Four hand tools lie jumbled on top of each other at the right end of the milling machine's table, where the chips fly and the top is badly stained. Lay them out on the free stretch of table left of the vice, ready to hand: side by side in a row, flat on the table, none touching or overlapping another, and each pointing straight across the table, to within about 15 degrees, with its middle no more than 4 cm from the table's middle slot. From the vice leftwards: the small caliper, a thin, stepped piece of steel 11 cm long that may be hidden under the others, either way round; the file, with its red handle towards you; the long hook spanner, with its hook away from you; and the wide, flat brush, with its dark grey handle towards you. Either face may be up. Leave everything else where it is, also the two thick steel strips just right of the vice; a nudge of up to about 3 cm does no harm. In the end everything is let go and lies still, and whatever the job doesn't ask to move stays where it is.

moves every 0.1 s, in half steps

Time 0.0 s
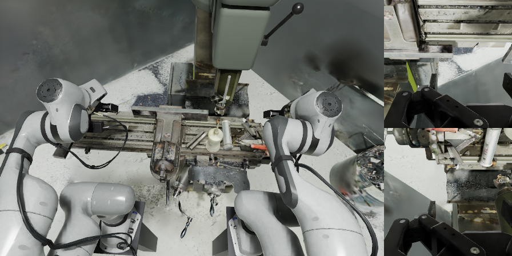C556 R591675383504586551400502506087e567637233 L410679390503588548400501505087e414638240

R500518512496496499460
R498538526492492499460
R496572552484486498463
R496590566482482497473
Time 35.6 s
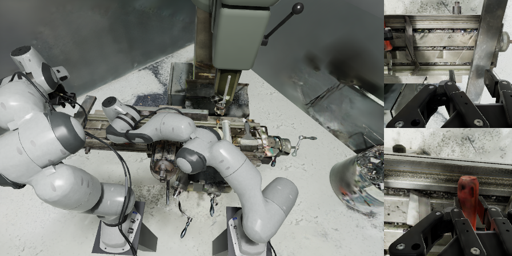C556 R409772410500600504400500497026e509679345 L351707417500600508400500505044e408610310

R498506502
R500508500
R498508502
R498504502
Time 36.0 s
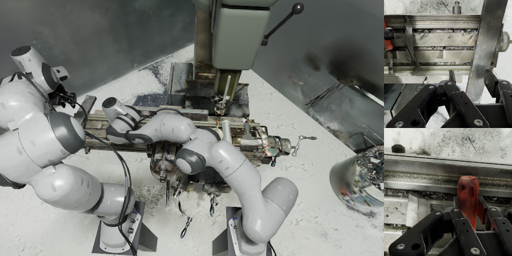C556 R409773410500600504400501497026e508680345 L351707417500600508400500505044e408610310

R498504502
R500504500498498500519
R500502500500498500519
R500502500500500500519
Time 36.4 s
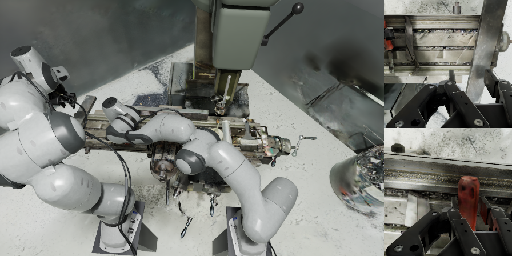C556 R409774410500600504400501496037e508681345 L351707417500600508400500505044e408610310

R500500500500500500512
hold
hold
hold
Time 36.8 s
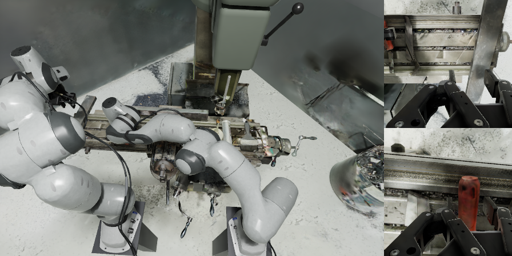C556 R409773410501600504400501496045e508680345 L351707417500600508400500505044e408610310

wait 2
R500474500
R500448500
R528410490
R555394482
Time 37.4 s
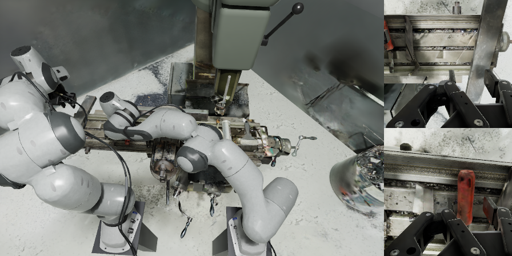C556 R412761410501600504400501496045e511671345 L351707417500600508400500505044e408610310

R591408471498502500500
R566454477
R575472471
R590460467500502502500
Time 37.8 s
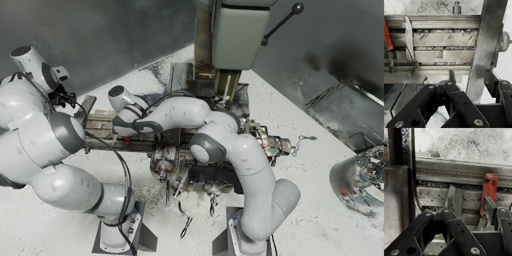C556 R427749406501600503400501497045e523646342 L351707417500600508400500505044e408610310

R625428458
R632428455
R622450455
R623458457500502502500
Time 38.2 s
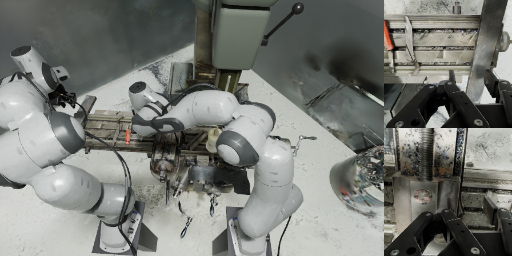C556 R453735398501600503400501499045e541624330 L351707417500600508400500505044e408610310

R629454458
R632462457500502502510
R632470457500502502510
R631480459500502502508
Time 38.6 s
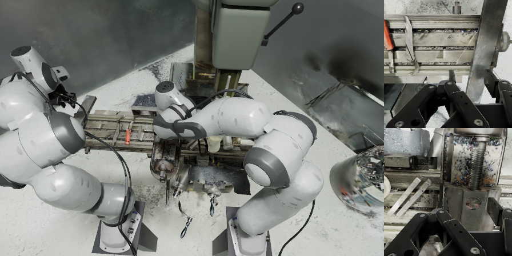C556 R480727390500600502400500501055e556613311 L351707417500600508400500505044e408610310

R633482459
R635490459
R637492459500502500500
R637498463
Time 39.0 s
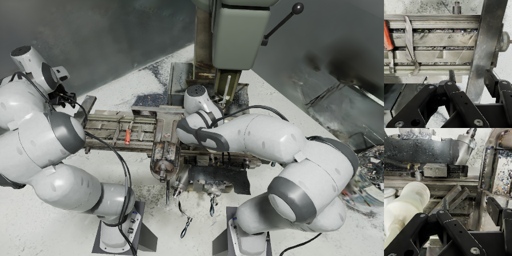C556 R508724382500600502400500502055e567609290 L351707417500600508400500505044e408610310

R638498468
R640504482500502500500
R641510492
R637524516500502500500
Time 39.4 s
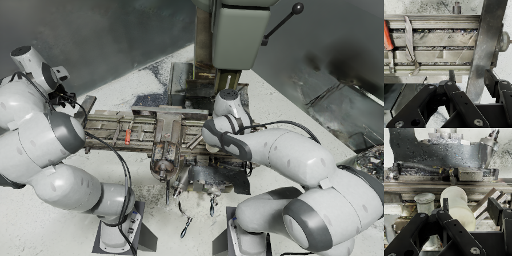C556 R536725380500600501400500504055e574611278 L351707417500600508400500505044e408610310

R635532532
R623542554500500498500
R615548567498502498500
R599554585
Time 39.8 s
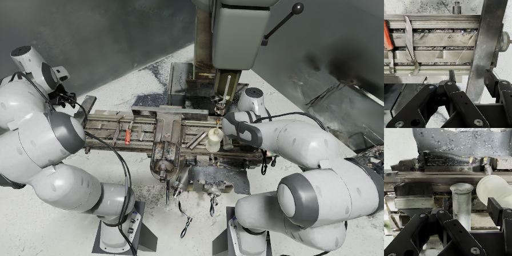C556 R561733391500600501400500506055e574610288 L351707417500600508400500505044e408610310

R591556594
R583558599
R579558598
R578558600500500500500
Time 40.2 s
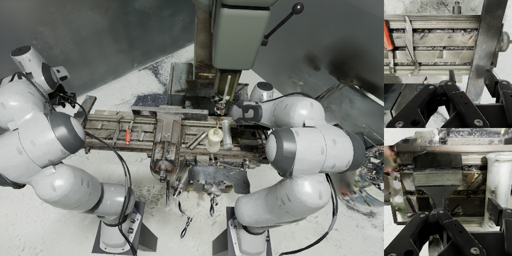C556 R579745411500600501400500506055e573612314 L351707417500600508400500505044e408610310

R575558598
R556566575
R537574550498500500500
R511564520
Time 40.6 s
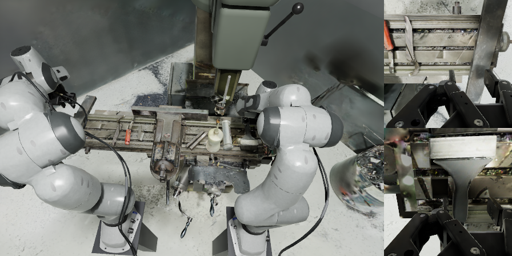C556 R590759424500600499400500507055e573619334 L351707417500600508400500505044e408610310

R503548508
R496520499
R498506498
hold
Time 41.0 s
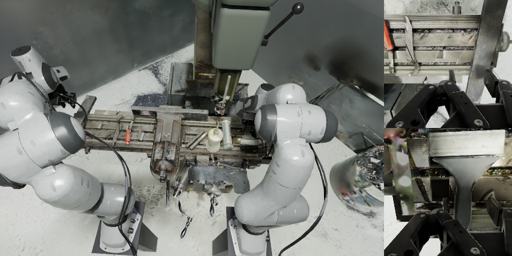C556 R590763425500600500400500507055e573621338 L351707417500600508400500505044e408610310

hold
R496500497
R496500497
hold
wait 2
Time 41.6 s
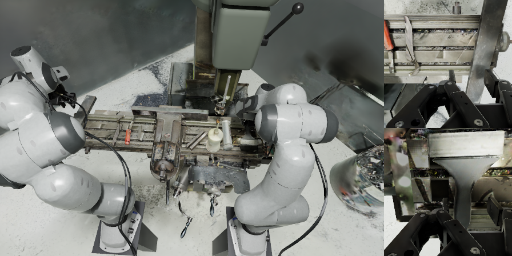C556 R590763425500600500400500507055e574622338 L351707417500600508400500505044e408610310

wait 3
R503516505500502500500
R505530509500504500500
R504540511
R501536510
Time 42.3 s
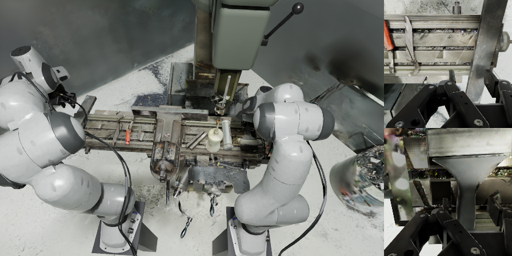C556 R591769426500600500400500508055e574624342 L351707417500600508400500505044e408610310

R499524506
R499518504
R500514502
R500512502
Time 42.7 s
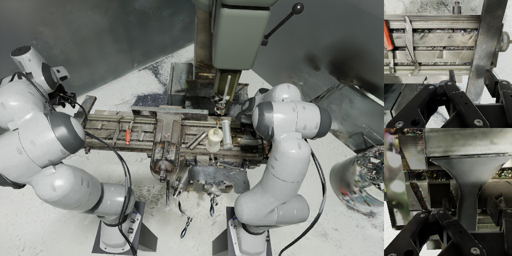C556 R590772426500600500400500508055e574626344 L351707417500600508400500505043e408610310

R500510502
R499510504
R499508504500502500460
R499504504500502500460
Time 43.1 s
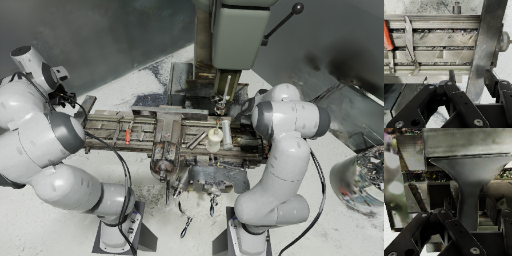C556 R590774426500600500400500509047e574627345 L351707417500600508400500505043e408610310

R500502502500500500460
R500500502500500500460
R500502502500500500464
R500502502500500500464
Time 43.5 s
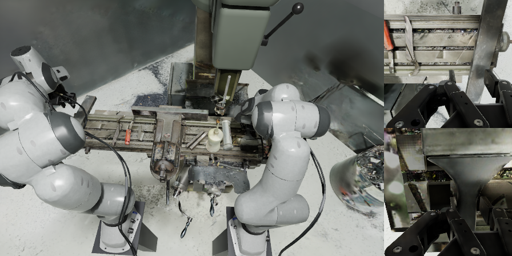C556 R590774426500600500400500509036e574626345 L351707417500600508400500505043e408610310

R500484502500500500464
R500466500
R500442498
R499432494
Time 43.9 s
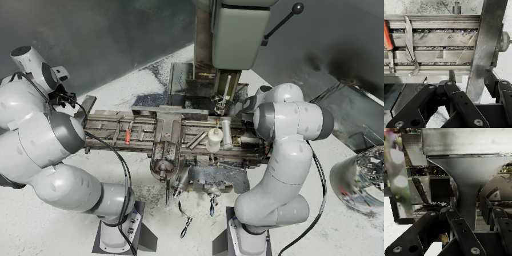C556 R590766427500600500400500509036e574624341 L351707417500600508400500505043e408610310

R499448494
R501464494
R503486496
R502494498
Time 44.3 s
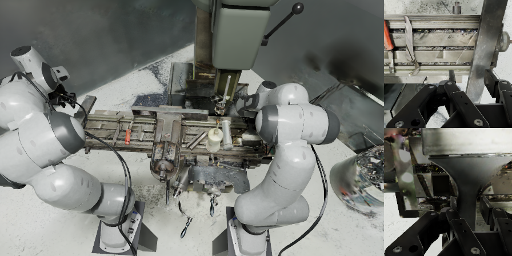C556 R590760426500600500400500509036e574620336 L351707417500600508400500505043e408610310

hold
hold
hold
R490482486501508504490 L521498497505508491516
R477466474501514510490 L541496494511516481516
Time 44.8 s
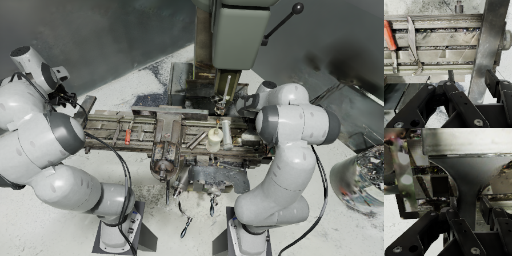C556 R589758425498600500401498513036e574619333 L354707416504599510400503509050e408610308

R453432451501522522490 L565492487518524472514
R440416439500530528490 L571492486520528471500
R432404429499532532490 L583492486523532465500
R432406427497532534490 L583494486525532465500
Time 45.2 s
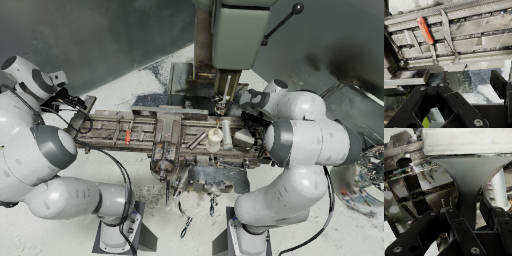C556 R577741413479598502408479534036e574612314 L369705413529593521408522532059e406610299

R428408429495534536490 L585492486526532463500
R430410429493534535490 L585492486525534465500
R428410429491532535490 L583490486523534465500
R428410429489532535490 L583490488523532465500
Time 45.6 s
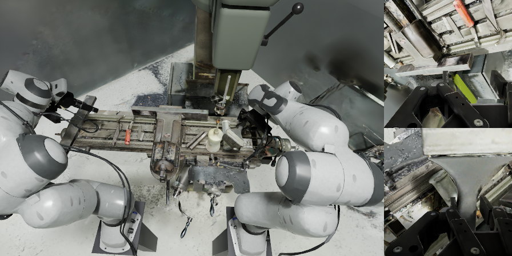C556 R562722399456589505427461557036e575610290 L387703410557578525426535557059e402611293

R425410432489532537490 L583490486526532463500
R423412432487532536490 L581490486526532463500
R414416439484532538490 L581490486523532465500
R407420446482532540490 L580490490523534465500
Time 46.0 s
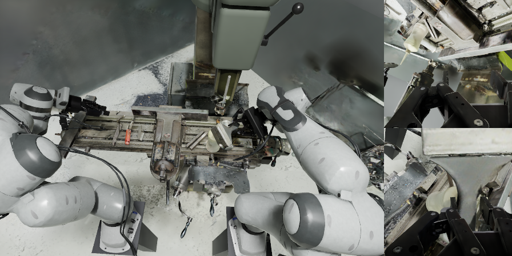C556 R545704386434575508455453576036e575613269 L405701406580556520453539579059e399612295

R390430462477532543490 L580492490525534465500
R383440473475530545490 L578492489525532465500
R374452492471526546490 L579490487523532465500
R372460502471526546490 L577490487523532465500
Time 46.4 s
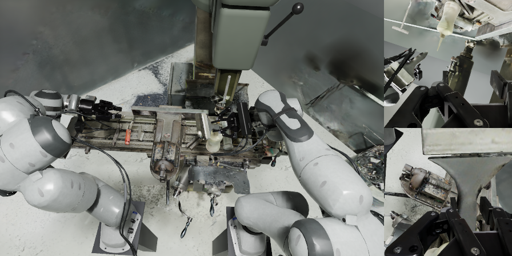C556 R521692381415552511488461591036e577616261 L422698402595531505484532593059e403612310

R368476519469522546490 L576492491523532465500
R367486527469520544490 L578490491525532465500
R369492537469518544490 L583492488523530467500
R371490542469518544490 L587492486523530469500
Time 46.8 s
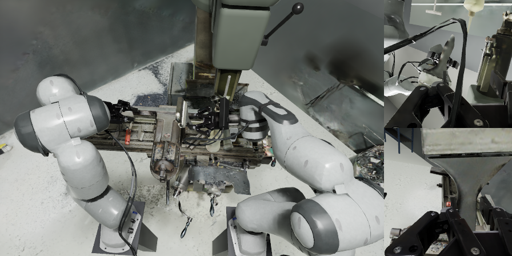C556 R494689385404525514511484598036e578612275 L440697398599507485514516598059e417615332

R373490540469516544490 L585492484515520478500
R373492538471516544490 L579496485510512487500
R392494533479514531490 L560496489505502495500
R409496527487510520490 L544498492
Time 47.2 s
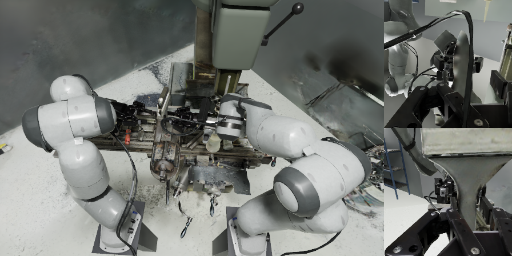C556 R470688391402503521521507597036e571609294 L455696395597500477523509597059e420615333

R439492519495504509490 L518502501
R457496516 L508500503
R482500510 L499502504
R493498505 L499500504
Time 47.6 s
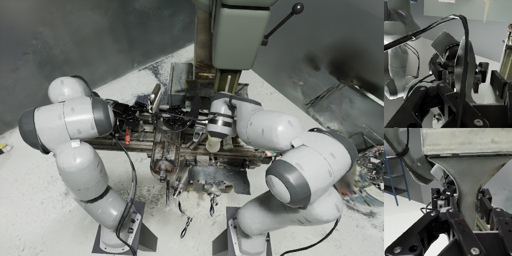C556 R462687394402500522522509597036e567609299 L457696394597500477523509597059e419614331

L499500504
L499502504
hold
hold
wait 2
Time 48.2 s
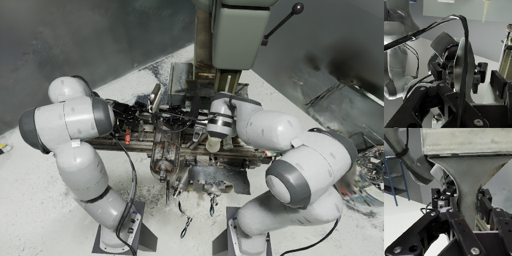C556 R462687394402500522522509597036e567609299 L457696395597500478522509597059e419614331

hold
L523500495
L546498489502500498500
L557500486
L544500488
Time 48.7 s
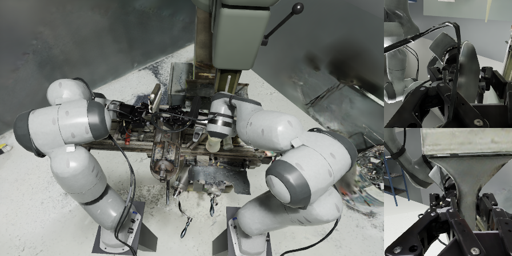C556 R462687394402500522522509597035e567609299 L465696393597500477522508597059e418613328

L519500495500498500460
L508498497500498500460
L500498500500500500460
L500498500500500500460
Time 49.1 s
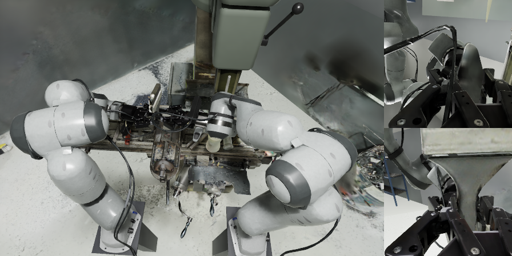C556 R463687394403500522522509597035e567609299 L467696392598500478522508597034e418613326

L500498500500500500463
R499500496 L500500502500500500468
R499500496 L500500502500500500468
R499500496 L500500502500500500468
R499500496
R499500496
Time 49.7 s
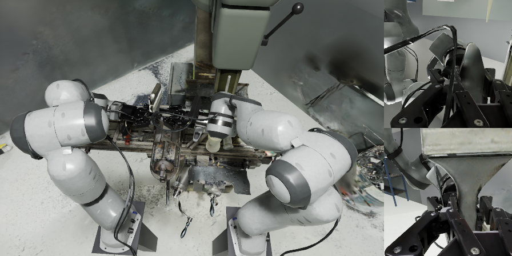C556 R463687394403500523523509597035e567609299 L467696392598500478522508597032e418613326

R499500496500500500524
R499500496500500500524
R517500492500500500524
R538500487500500500524
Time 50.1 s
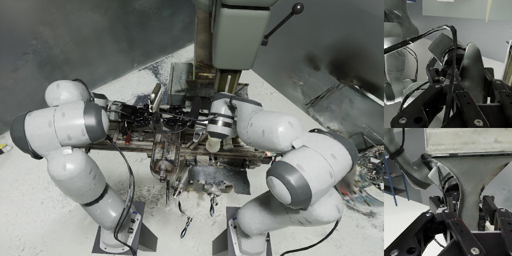C556 R464687393403500522522509597049e568609298 L466696393598500478522508597032e418613327

R575500487500500500515 L477502505500498502490
R593498483500500500506 L454502507497498504490
R589500485 L416522510485492520490
R575500485 L398540509475486535490
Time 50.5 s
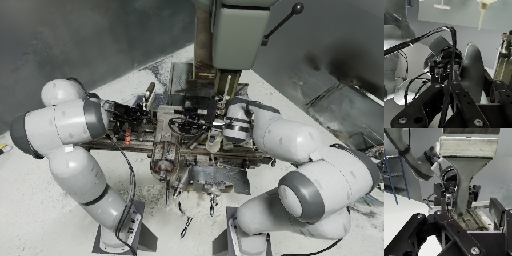C556 R480687389402500522522509597060e574609289 L455700395598508483516517597032e415613326

R554502492 L390552506469478548490
R541500494 L395552501466476552490
R520500499 L396558503466476554490
R510500501 L396560503464478553490
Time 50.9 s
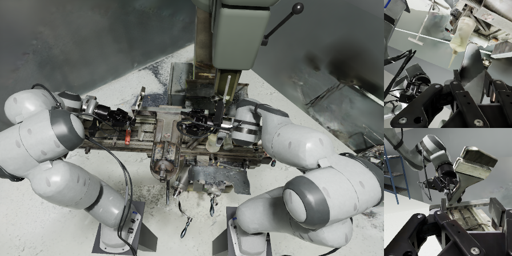C556 R486687388402500522522509597060e576610286 L431712397591542494486542590032e406611314

R503502505 L396562505464478553490
R503502505 L396558507464478553490
R503502505 L394560507466474554490
R503502505 L392562506468472554490
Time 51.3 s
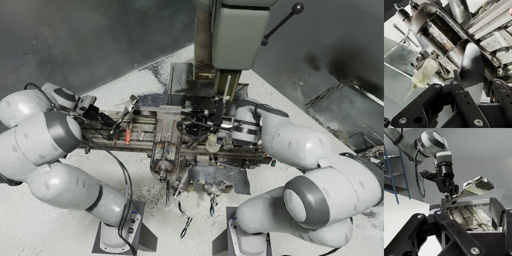C556 R486687388402500522522509597060e576610286 L409725399569572495452551571032e405611312

R503500505 L395566511472468553490
R501500504 L395568515476464551490
L398568521483458550490
L402568522487456551490
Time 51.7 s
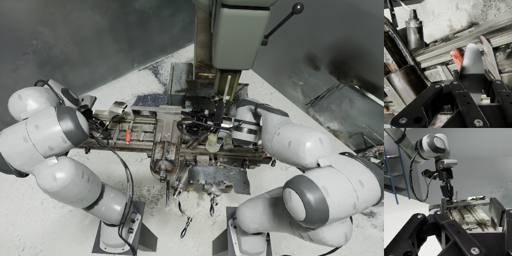C556 R487687388403501522522509597060e576610286 L386739403539592498417536543032e409611318

L406568523491456549490
L405568527495454550490
L413576526495458546490
L422586521496462542490
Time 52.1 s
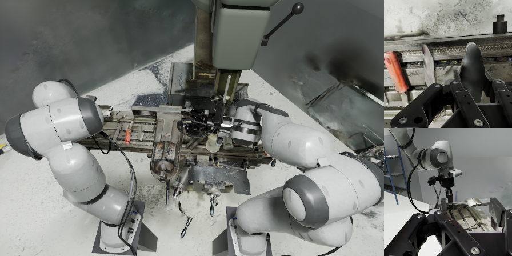C556 R487687388403501522522509597060e576610286 L367754408507600501401506511032e414615331

L458588514497478524490
L486584510501494508490
L501562504
L494548501
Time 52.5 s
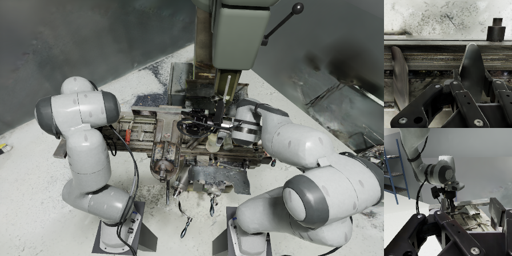C556 R487687388403501522522509597060e576610286 L363769409499600500400499504032e419623347

L501530504
L501520504
L500510502
L498508500
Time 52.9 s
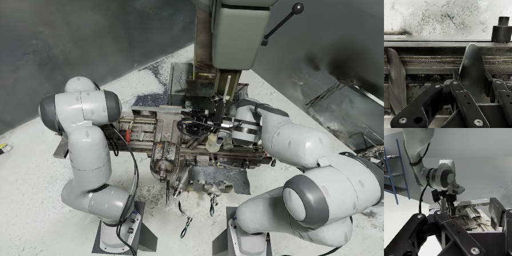C556 R487687388403501522522509597060e576610286 L364773410500600500400500504032e419625350

L498510500
L500510502
L500504502
hold
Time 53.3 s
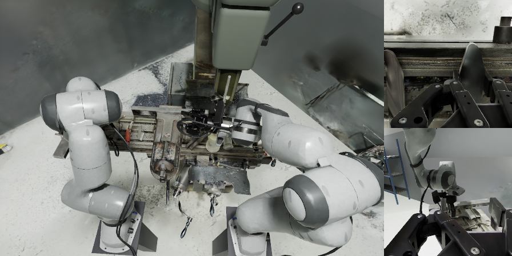C556 R487687388403501522522509597060e576610286 L364775410500600500400500504032e419626352

L498498500500502500519
L500498500500502500519
L500498500500502500519
L500498500500502500512
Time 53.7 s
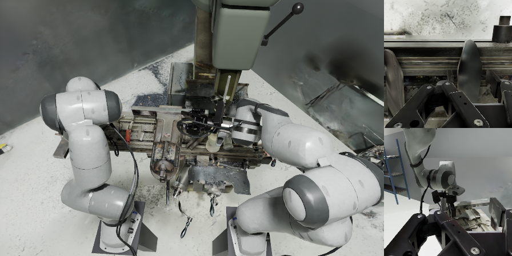C556 R487687388403500522522509597060e576610286 L364775410500600501400500505049e418626352

hold
hold
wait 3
L500480500
L500460500
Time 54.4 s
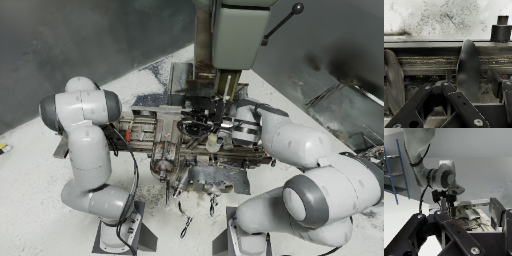C556 R487687388403500522522509597060e576610286 L363773410499600501400499505051e418624349

L502422498
L501402494
L500390486
L499392480
